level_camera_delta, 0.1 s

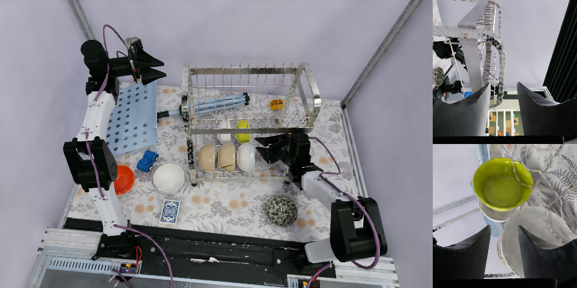R 184 815 503, -37 47 80, 16 88 -45, 41. L -159 541 600, 98 -3 20, -4 -100 6, 37. Camera 954, 2 85 52, 100 -2 0

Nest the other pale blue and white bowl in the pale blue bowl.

R499503500499500500501 L510496491506504501501
